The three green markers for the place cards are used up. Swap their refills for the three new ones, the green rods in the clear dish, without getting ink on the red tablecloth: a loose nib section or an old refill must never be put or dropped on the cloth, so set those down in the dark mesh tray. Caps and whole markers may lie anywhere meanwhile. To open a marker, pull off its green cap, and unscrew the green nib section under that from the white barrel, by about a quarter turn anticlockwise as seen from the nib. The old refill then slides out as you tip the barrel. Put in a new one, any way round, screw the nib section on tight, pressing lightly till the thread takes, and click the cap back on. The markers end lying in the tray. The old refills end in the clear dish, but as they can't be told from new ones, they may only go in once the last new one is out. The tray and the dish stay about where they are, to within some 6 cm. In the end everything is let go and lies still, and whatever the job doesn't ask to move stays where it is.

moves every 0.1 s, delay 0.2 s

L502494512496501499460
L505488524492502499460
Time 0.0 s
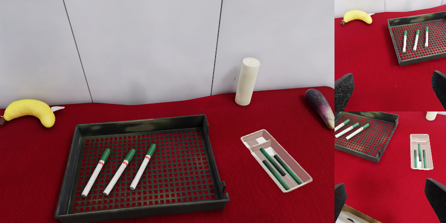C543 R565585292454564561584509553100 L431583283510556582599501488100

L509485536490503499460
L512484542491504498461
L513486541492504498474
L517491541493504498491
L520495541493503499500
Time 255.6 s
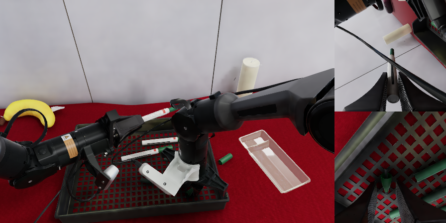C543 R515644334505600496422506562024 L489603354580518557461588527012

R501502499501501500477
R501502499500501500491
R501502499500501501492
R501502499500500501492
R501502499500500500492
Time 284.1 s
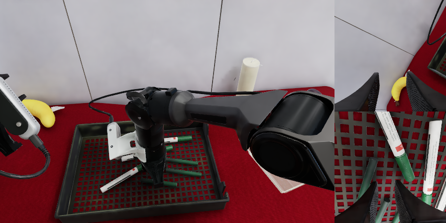C543 R492640345499600506480494598021 L437569342514533593548580464034

R506494492499513500500
R506494492499514499500
R504493494499510500500
R504494494499509499500
R505494494499510499500
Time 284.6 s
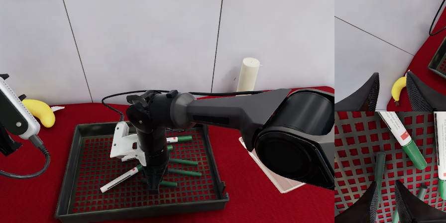C543 R495640341502600504503496600021 L437569342514533593548580464034

R506494493499512499500
R505494494499509500500
R503494497500505500500
R502494499
R501494499
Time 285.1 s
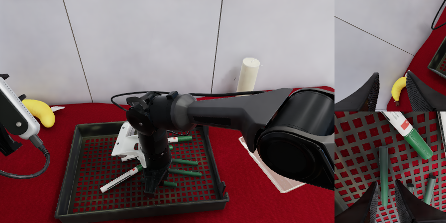C543 R496640339504600502514498599021 L437569342514533593548580464034

R501494499
R501493499
R500494500
R500497500
hold
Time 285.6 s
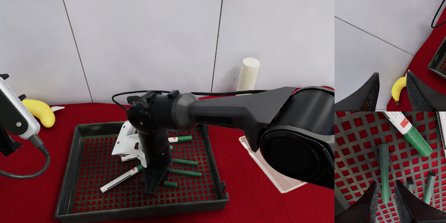C543 R497639339504600502515497599021 L437569342514533593548580464034

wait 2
R499502500
R497505501
R497508501
R496511501
R496513501
R497514501
R496512502
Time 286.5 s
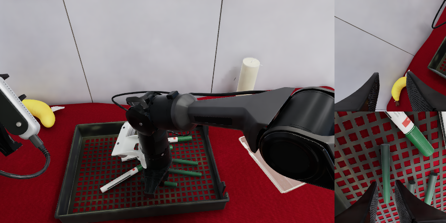C543 R497640338505600502515498599021 L437569342514533593548580464034

R496512502
R497513502
R498513502
R499511501
R499508501
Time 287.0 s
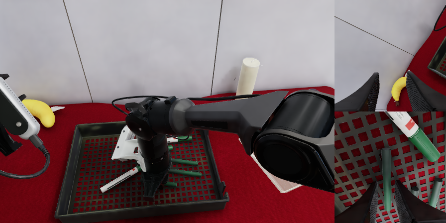C543 R496643338504600502515497599020 L437569342514533593548580464034

R499507501500501500480
R499506501500501500480
R499506501500500500493
R499506501500500500493
R499506501500500500493
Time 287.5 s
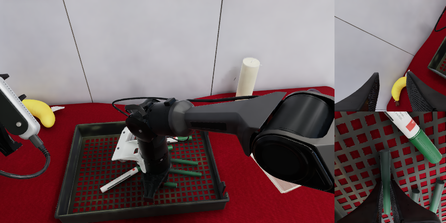C543 R496643338504600502516497599008 L437569342514533593548580464034

R499506501
R500505500
R500505500
R500505500
R500505500
R500505500
R500505500
R500505500
R500491500
R501478500
R512464502501504502493
R523450504502508504493
R534456507501512504493
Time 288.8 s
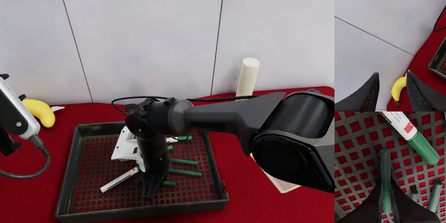C543 R496642339504600502516497599008 L437569342514533593548580464034

R542469509499514503493
R545482508498514501493
R545488507497514501493
R542488508498515502493
R540488508499515502493
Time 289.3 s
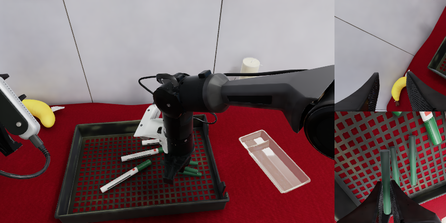C543 R510631341503600502530497595008 L437569342514533593548580464034

R541489507499516502493
R542490507499516502493
R541491508499516502493
R541492508499517503493
R541492507500518503493
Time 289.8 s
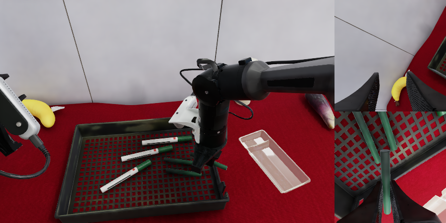C543 R528630344504600500548499588008 L437569342514533593548580464034

R539492506500517503493
R539492507500517503493
R540493507501517503493
R536493506501516503493
R537494506501517503493
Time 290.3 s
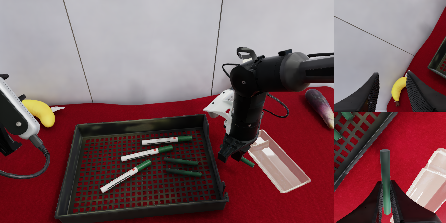C543 R546629348502600498568500573008 L437569342514533593548580464034

R538494507501518503493
R534494506501516502493
R533497506501516502493
R529499505501514502493
R526500504500513502493
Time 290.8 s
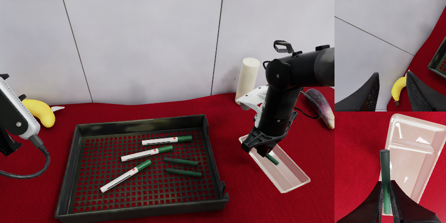C543 R561630351501600498583501556008 L437569342514533593548580464034

R522500503500511502493
R514499501500508502493
R509502500499506502493
R507505499498506501493
R506506498498505501493
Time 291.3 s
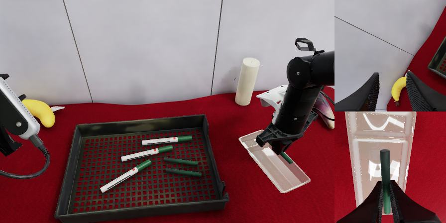C543 R569631352500600499589501546008 L437569342514533593548580464034

R505504499499505501493
R506503501499505501493
R506503500499505501493
R506503500499505501493
R504500501500504501493
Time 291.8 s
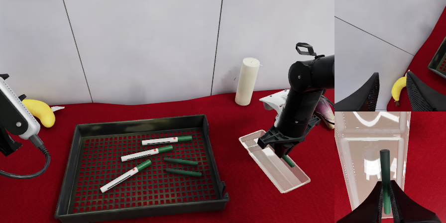C543 R571634352500600496591502542008 L437569342514533593548580464034

R502498501
R501497501
R500496501
R500496500
R500496500
R500496500
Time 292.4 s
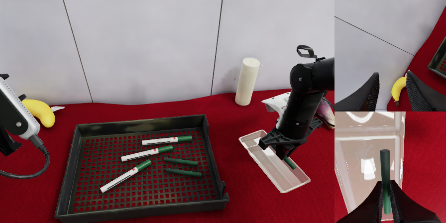C543 R573636352500600495592502540008 L437569342514533593548580464034

R500497500
R500497500
R500497501
hold
hold
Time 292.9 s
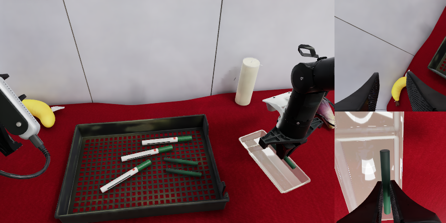C543 R573635352499600496592503539008 L437569342514533593548580464034

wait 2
R499510499500498500493
R498521497500496501493
R498525496499496500493
R499526495499497500493
R499519496
R500512496
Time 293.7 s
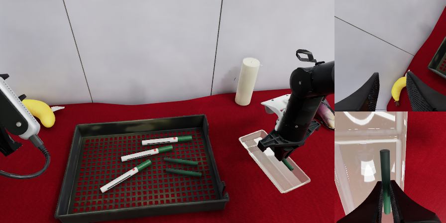C543 R572639353498600497592503540008 L437569342514533593548580464034

R500508497499498500514
R500507496498498500508
R500506496
R500506496
R500490496
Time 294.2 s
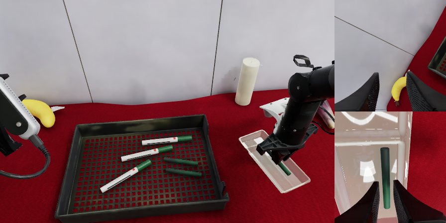C543 R572641353498600497591503541017 L437569342514533593548580464034

R499475497499498500500
R487465496501491500500
R476459497503485500500
R463470495503480500500
R457482494501479500500
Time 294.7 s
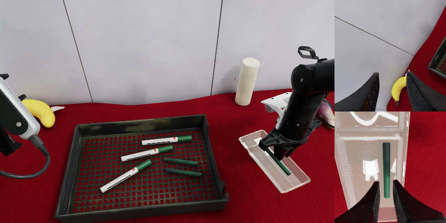C543 R571634352498600497590503544016 L437569342514533593548580464034

R465492494500483500500
R466495494500483500500
R462497494500482500500
R466498495500485500500
R464500494499484499500
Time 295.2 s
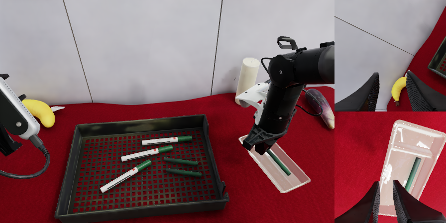C543 R556628351498600500576502565016 L437569342514533593548580464034

R462502493499483499500
R466502493499484499500
R464503493499483499500
R461503493499483499500
R464503493499484499500
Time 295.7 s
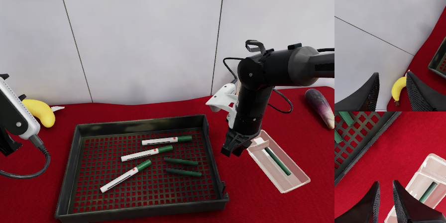C543 R542627349498600500560501580016 L437569342514533593548580464034

R462504492499484499500
R460504492500483499500
R462505492500484500500
R463508492499485499500
R468511493499486499500
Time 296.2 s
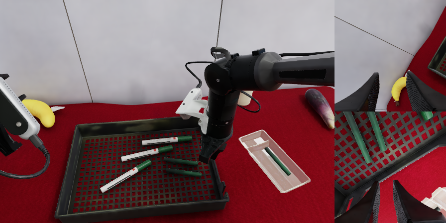C543 R526628348498600500541501591016 L437569342514533593548580464034

R472512493499488498500
R476511494499489498500
R483508495498492499500
R489510496498494498500
R494511496498495498500
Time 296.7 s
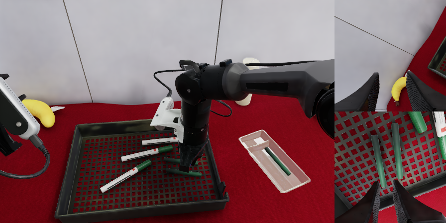C543 R514632347499600500525501597016 L437569342514533593548580464034

R495512496498496498500
R495511496498496498500
R495511496498496498500
R495510496498496498500
R495510496498496498500
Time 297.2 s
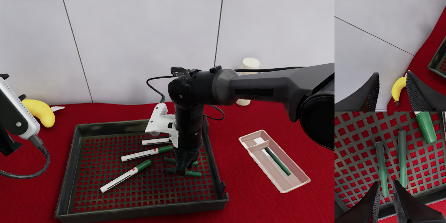C543 R513635346500600498522502598016 L437569342514533593548580464034

R496507496498497498500
R497504496499498499500
R498502497
R498502497
R498502497
